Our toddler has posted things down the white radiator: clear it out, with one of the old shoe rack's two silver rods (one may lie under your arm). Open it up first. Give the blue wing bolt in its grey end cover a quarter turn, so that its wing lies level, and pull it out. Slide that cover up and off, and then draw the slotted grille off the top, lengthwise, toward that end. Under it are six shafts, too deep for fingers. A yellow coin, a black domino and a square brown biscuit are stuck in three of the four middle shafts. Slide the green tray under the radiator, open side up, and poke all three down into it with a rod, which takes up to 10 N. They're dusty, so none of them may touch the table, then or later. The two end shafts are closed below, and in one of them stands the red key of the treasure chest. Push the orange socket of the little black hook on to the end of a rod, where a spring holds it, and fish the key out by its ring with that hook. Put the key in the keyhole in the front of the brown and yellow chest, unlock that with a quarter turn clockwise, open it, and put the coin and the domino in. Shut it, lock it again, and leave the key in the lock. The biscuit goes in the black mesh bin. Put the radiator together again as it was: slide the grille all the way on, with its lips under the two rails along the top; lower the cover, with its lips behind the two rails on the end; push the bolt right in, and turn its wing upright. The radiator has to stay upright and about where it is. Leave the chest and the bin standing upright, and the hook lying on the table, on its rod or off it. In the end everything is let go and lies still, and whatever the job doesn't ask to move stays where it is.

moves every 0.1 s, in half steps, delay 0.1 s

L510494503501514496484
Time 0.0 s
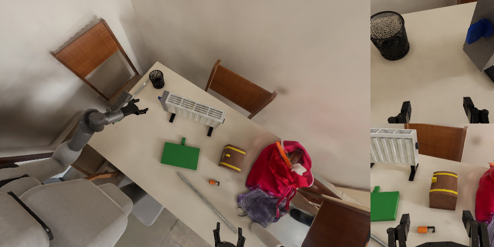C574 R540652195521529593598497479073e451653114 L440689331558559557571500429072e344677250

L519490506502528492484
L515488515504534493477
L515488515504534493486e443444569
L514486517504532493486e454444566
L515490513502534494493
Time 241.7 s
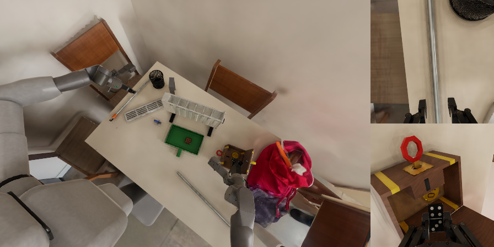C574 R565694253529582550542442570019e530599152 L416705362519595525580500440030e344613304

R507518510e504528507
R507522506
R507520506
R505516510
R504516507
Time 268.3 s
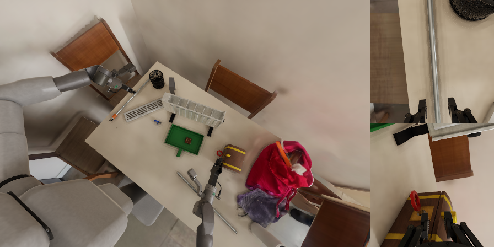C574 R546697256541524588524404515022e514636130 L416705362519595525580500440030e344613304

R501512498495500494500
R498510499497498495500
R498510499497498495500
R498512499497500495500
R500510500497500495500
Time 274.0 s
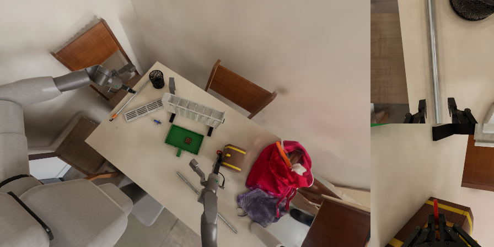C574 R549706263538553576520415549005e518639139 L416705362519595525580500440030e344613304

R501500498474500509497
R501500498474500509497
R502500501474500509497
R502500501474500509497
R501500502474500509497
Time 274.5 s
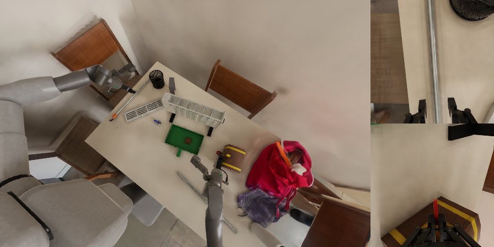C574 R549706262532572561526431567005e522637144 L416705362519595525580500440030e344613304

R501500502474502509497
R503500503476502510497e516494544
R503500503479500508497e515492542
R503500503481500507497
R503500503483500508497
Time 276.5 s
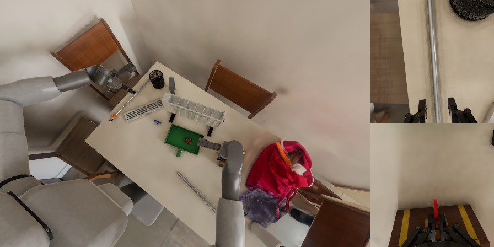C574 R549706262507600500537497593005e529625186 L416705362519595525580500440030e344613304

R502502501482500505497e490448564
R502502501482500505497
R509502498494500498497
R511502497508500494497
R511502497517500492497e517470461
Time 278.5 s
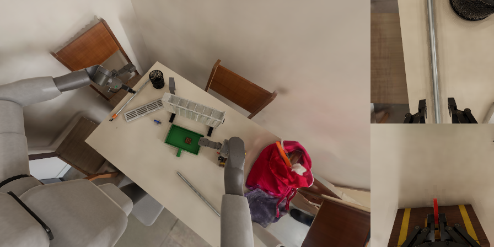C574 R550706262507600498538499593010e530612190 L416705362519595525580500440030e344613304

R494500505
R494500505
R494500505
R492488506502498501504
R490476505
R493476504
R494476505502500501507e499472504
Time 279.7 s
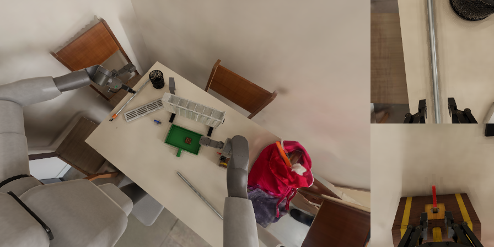C574 R550698262508600498538499593024e530605189 L416705362519595525580500440030e344613304

R502470494e500462494
R506468495
R501470496
R500470494
R499476496e497468495
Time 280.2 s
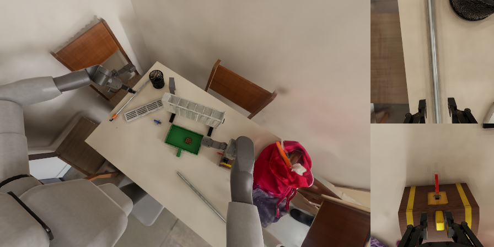C574 R551691260507600498538499593024e530599187 L416705362519595525580500440030e344613304

R504482493e495466494
R512482487
R513484483
R514484481
R513486483e498478487
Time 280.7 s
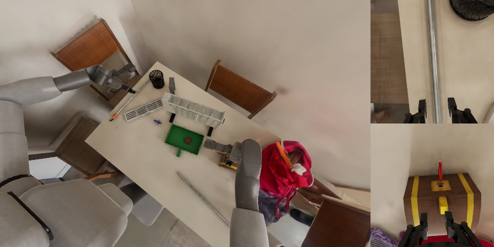C574 R554687256507600498538499593024e530594185 L416705362519595525580500440030e344613304

R511486484e497476489
R513486485
R504490493
R505492491
R505492491
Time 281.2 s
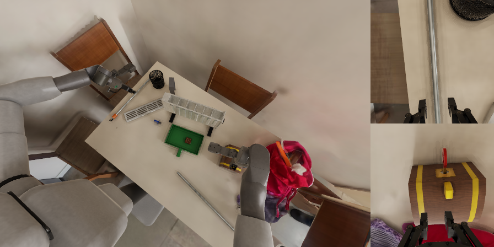C574 R558684253507600498538499593024e530591182 L416705362519595525580500440030e344613304

R507492490
R505494491
R505494491
R504494493
R502494494
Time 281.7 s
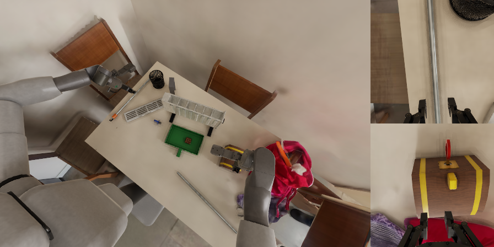C574 R560682250507600498538499593024e530591180 L416705362519595525580500440030e344613304

R502496494
R502496494
R501496496
R501496496
R503496497
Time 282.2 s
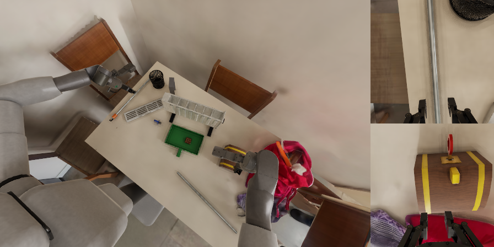C574 R561681248507600498538499593024e530591178 L416705362519595525580500440030e344613304

R504496495
R504496495
R502496494
R501494496
R501496496
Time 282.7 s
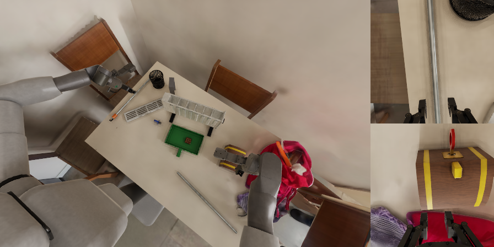C574 R563681246507600498538499593024e530590177 L416705362519595525580500440030e344613304

R501496496
hold
hold
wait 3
L515494475501510498500
L533486451501518496500
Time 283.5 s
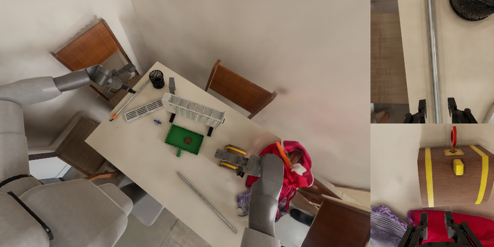C574 R563680246507600498538499593024e530590176 L417705362519595525579500439030e344613304

L543482437501522496500
L527486464501514496500
L527486464501514496507
L534482454503518497507
L545480438501522496505
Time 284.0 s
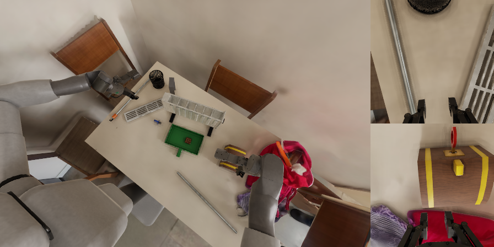C574 R563680246507600498538499593024e530590176 L424702350525594522569498428034e342612303

L528486462501514498500
L527486464501514498500
L535482452501518496500
L545480438502522494500
L528486460501514496500
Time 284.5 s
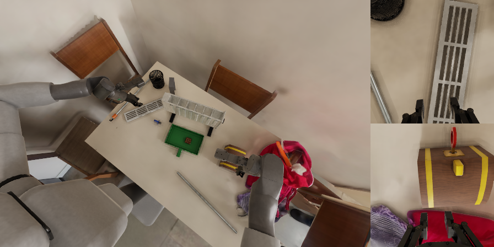C574 R563680246507600498538499593024e530590176 L433698338530593519558497418037e342611303

L530486461501516498507
L537484450501520496507e513486506
L546480436501522496505
L526488462502514499500
L529490463501514498500
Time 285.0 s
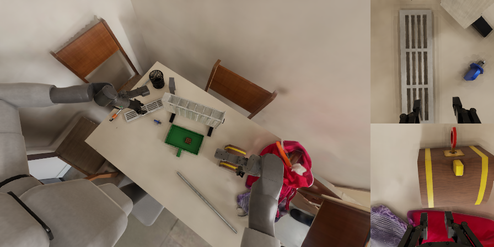C574 R563680246507600498538499593024e530590176 L441695326535592514545497411044e344609304

L539490453501520496500
L549488439501524496500
L530492461501514498500
L535496466501514496505
L549498460501520496505
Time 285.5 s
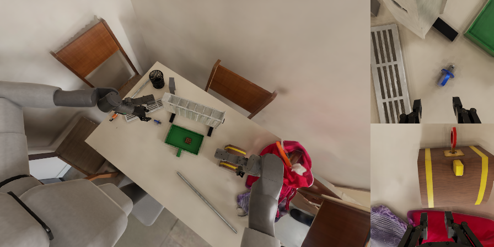C574 R563680246507600498538499593024e530590176 L449693316539592510531497405045e349609305

L559500446499524496500
L534502468501514498500
L537506473501512498500
L553512467501518496500
L564514458501522496500
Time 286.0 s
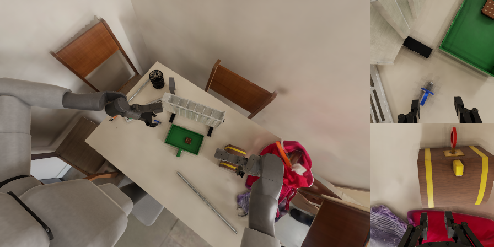C574 R563680246507600498538499593024e530590176 L461693307543590504516497401049e357609307

L538510476501512498500e538496505
L540510476501512498500e541496503
L551516475501518498500
L564518464501522496500
L537516479501512498500
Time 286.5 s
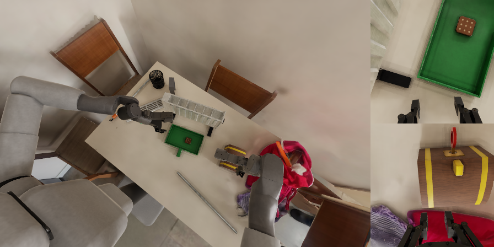C574 R563680246507600498538499593024e530590176 L474696299546589498500498400049e370610308

L538514478501512498500
L551518473501516498500
L563520462499520498500
L538514478501512498500
L537514479501512498500
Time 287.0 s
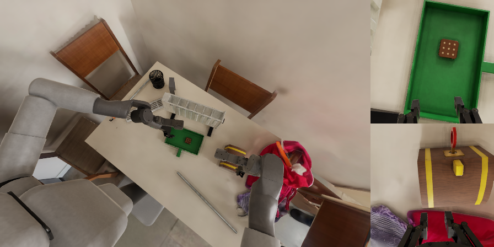C574 R563680246507600498538499593024e530590176 L486700292547588492486498401049e382612307

L551518473501518498500
L560520465501520498500
L540516478501512498500
L530514484501510498500
L529512486501510498500
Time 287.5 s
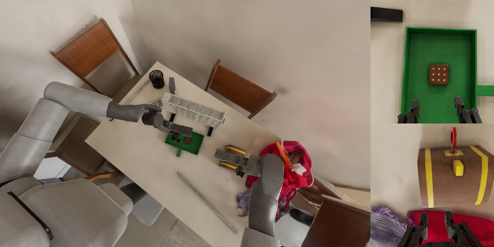C574 R563680246507600498538499593024e530590176 L497703286547587486474499404049e393613304

L530510482500510500500
L525510486500508500500
L519508491
L514508494500504500500
L513506491501504498500
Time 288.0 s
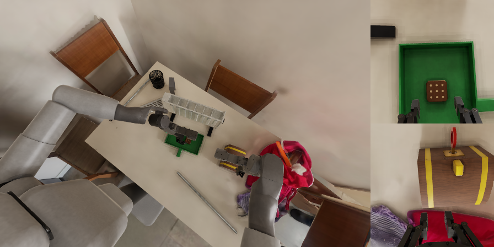C574 R563680246507600498538499593024e530590176 L503705283547587483467499406049e400614302

L512506493501504498500
L510506493500504500500
L510506493500504500500
L508506494
L503504497
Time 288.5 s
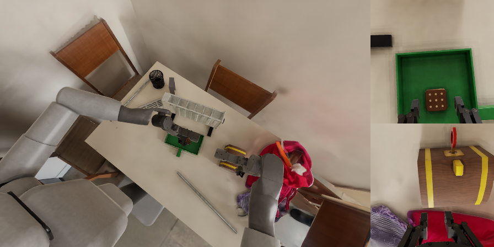C574 R563680246507600498538499593024e530590176 L506705281547586482464500407049e403615300

hold
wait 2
L500518500
L500530500
L496534499
L498526499
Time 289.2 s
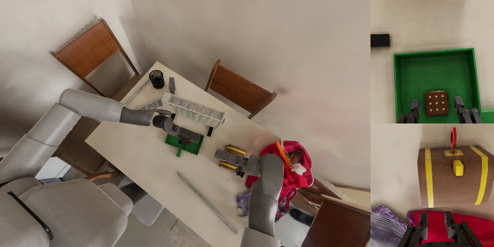C574 R563680246507600498538499593024e530590176 L506709281547586482464500407049e404617300

L498520499
L500518500
L500516500
L498516499
L498514499
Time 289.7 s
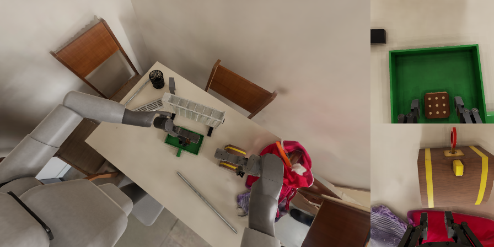C574 R563680246507600498538499593024e530590176 L506714281547586482464500407049e404619299

L500514500
L500508500502500501494
L501504498502500501494
L498502499499500502488
L496504501499500502488
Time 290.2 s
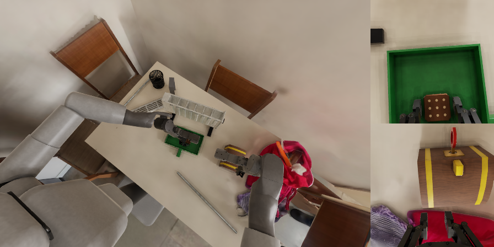C574 R563680246507600498538499593024e530590176 L507715281547586482464500407042e405620299

L498502501500500500488
L498502501502500501488
L498502501502500501494
L498502501500500500494
L498502501500500500494
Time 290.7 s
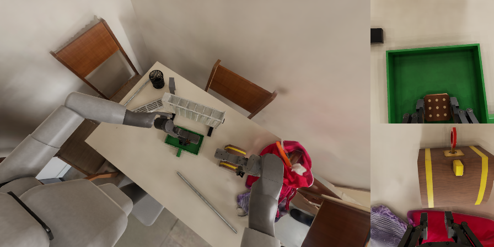C574 R563680246507600498538499593024e530590176 L506715281547586482464500407035e405620299

L498502501500500500504
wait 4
L498492501
L498480499
L502458501
L506438502
L507454504
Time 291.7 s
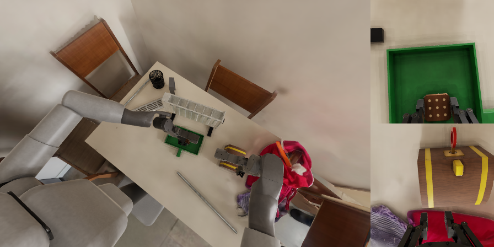C574 R563680246507600498538499593024e530590176 L505711281546587482463500407035e404618300

L506478502
L502494499
L502494501
L504494501
L504494501
L504494501
L504494501
L504494501
L502496499
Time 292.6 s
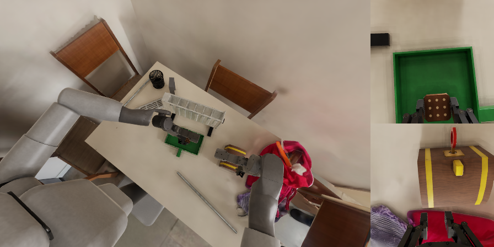C574 R563680246507600498538499593024e530590176 L506707281547586482463500407036e403616300

L502498499
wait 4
L477486514501492502500
L452476530501486504500
L441468539501484502500
L462480524500490500500
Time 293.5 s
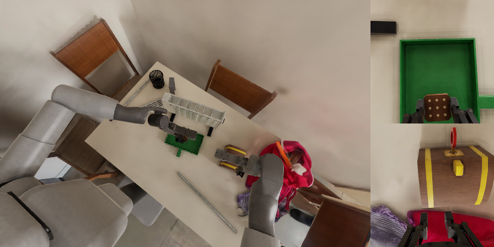C574 R563680246507600498538499593024e530590176 L500704285546587485470500405035e398614303

L462480522499490502500
L452474528501486502500
L443468540503482503500
L462478522501490502500
L462480522499490502500
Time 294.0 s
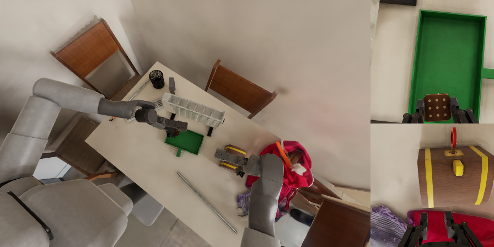C574 R563680246507600498538499593024e530590176 L489698293546589492482500402036e385610307

L450474529499486502500
L441470539501482502500
L464478523502490501500
L464480523502490501500
L451476532501486502500
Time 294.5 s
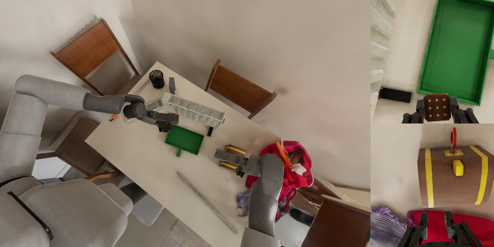C574 R563680246507600498538499593024e530590176 L478693299545589497493500400036e374607308

L440470541501482504500
L462478524501490502500
L466482530502490501500
L459480542501484502500
L450476556503480503500e460472493
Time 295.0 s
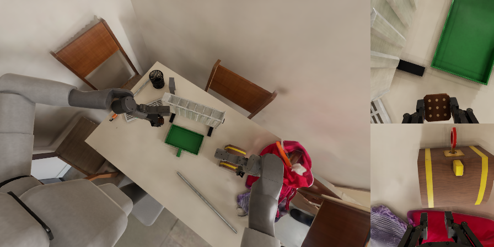C574 R563680246507600498538499593024e530590176 L467688307542591503505501400036e364605308

L469484535501488502500e477472493
L477492543501488502500
L475494557501486502500
L470494575503482503500
L480496548501488502500
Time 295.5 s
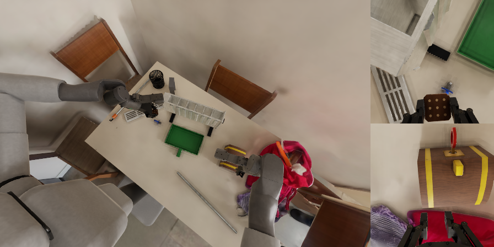C574 R563680246507600498538499593024e530590176 L459685320539591509518502402036e359601307

L488500549501488502500e507484498
L492504562501486504500e516484501
L491504581503484505500
L493504552501490502500
L494508550501490502500
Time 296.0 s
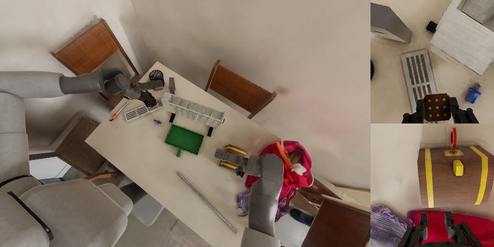C574 R563680246507600498538499593024e530590176 L457684335536592514529504404036e361599307

L493512560499486502500
L491512574501484504500e533490501
L492510550501490504500e527486500
L497504553503490503500
L496506565501486502500
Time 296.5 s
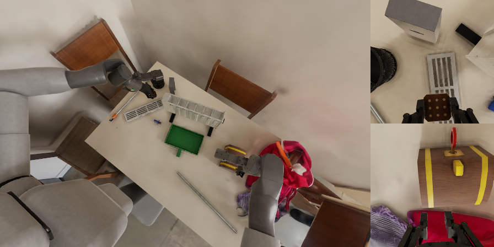C574 R563680246507600498538499593024e530590176 L456686348532593518538505408036e366598307

L493510575501484504500
L492510550501490502500
L494510550501490502500
L494512563499488504500e547502497
L492512573501486504500e556504495
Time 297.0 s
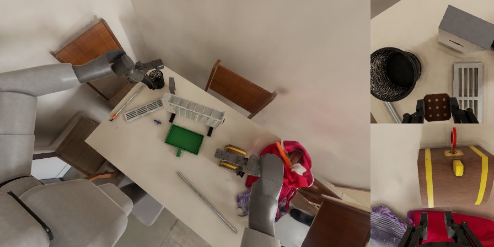C574 R563680246507600498538499593024e530590176 L455687363529593521547506412036e374600307

L491508554503488503500
L492508543501490502500
L495508538501492502500
L493508538501492502500
L494508529499494502500
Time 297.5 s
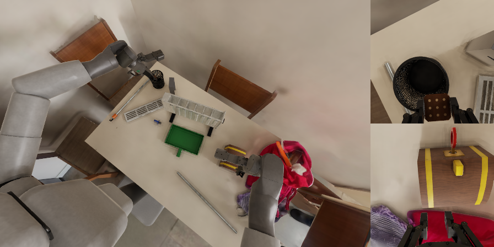C574 R563680246507600498538499593024e530590176 L454688375525594525555507417036e384602307

L493508525501494504500
L494506519
L496506515
L496506515499496502500
L496506515
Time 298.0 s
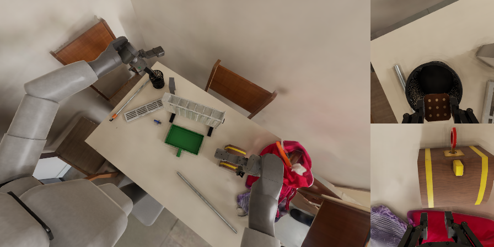C574 R563680246507600498538499593024e530590176 L454688380523594526557508419036e390605305

L496506513
L492506512501498502500
L494506507
L498506501
L498504499
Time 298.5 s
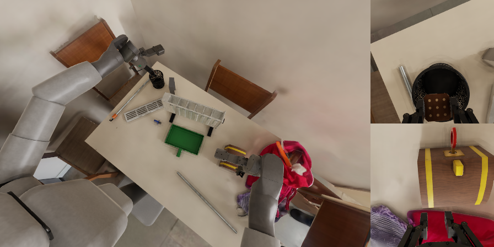C574 R563680246507600498538499593024e530590176 L454688383522594526559509420036e394607304

L496504499
L496504499
L496504499
L498502501
hold
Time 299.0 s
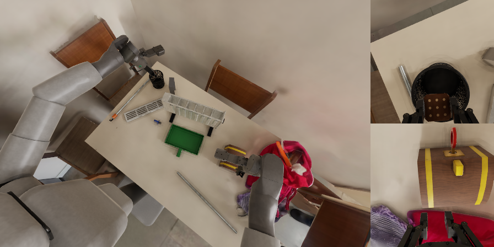C574 R563680246507600498538499593024e530590176 L454689383522594526559509420036e394607304

L498502501
L496504499
L496504499
L496504499
L496502501
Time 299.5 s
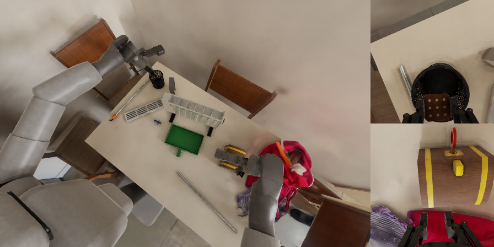C574 R563680246507600498538499593024e530590176 L454689383522594526559509420036e394608304

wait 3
L499512502
L501522504
L503532505
L503532505
L503530505
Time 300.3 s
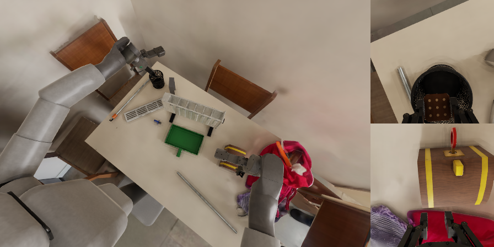C574 R563680246507600498538499593024e530590176 L454692384522594526559509420036e396611303

L501524504
L499520502e508522494
L499512502
L505512497
L502516501501498498500
